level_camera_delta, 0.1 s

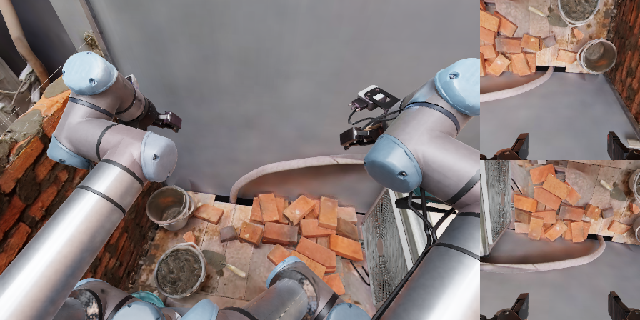R 295 477 428, -1 88 47, -100 -2 2, 88. L -240 502 531, 9 87 48, -99 3 13, 88. Camera 1493, -2 78 63, 100 3 0

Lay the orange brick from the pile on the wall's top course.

L575548581502516497500
